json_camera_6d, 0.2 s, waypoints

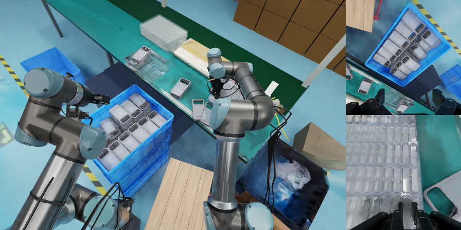R 294 -125 1267, 21 73 66, -71 58 -41, 20. L -310 -54 765, 1 8 100, -100 -6 2, 88. Camera 1039, 3 -55 -84
{"right": {"position": [0.294, -0.125, 1.267], "rotation": [0.677, 0.375, -0.634, -0.705, 0.577, -0.412], "gripper": 0.020}, "left": {"position": [-0.310, -0.054, 0.765], "rotation": [-0.057, 0.995, -0.077, -0.998, -0.056, 0.017], "gripper": 0.088}}

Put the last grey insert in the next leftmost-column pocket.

{"right": {"position": [0.295, -0.132, 1.255], "rotation": [0.675, 0.379, -0.633, -0.707, 0.577, -0.409], "gripper": 0.020}, "left": {"position": [-0.310, -0.054, 0.765], "rotation": [-0.057, 0.995, -0.077, -0.998, -0.056, 0.017], "gripper": 0.088}}
